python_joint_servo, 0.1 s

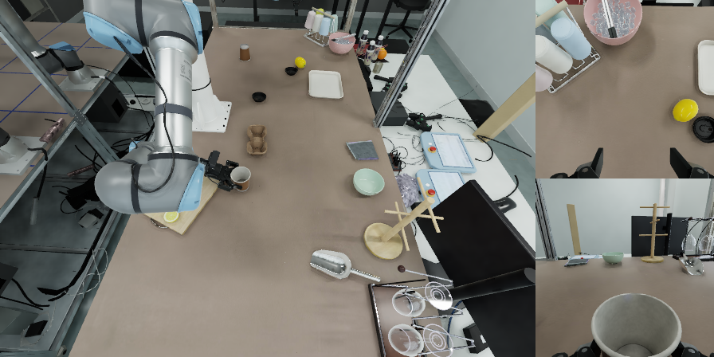R joints -17 -108 116 -126 19 166, 277 -484 51, 95 -11 -31, -11 -99 0, 82. L joints -89 -87 -102 -96 -134 -13, 506 774 270, 15 2 -99, 3 -100 -1, 87. Camera 413 -1070 914, -3 57 -82, 100 6 1
right.servo_j([-0.303, -1.880, 2.019, -2.206, 0.334, 2.892])
right.gripper.move(0.082)
left.servo_j([-1.561, -1.517, -1.779, -1.672, -2.339, -0.225])
left.gripper.move(0.087)

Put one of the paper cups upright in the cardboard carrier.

right.servo_j([-0.311, -1.899, 2.059, -2.247, 0.338, 2.913])
right.gripper.move(0.078)
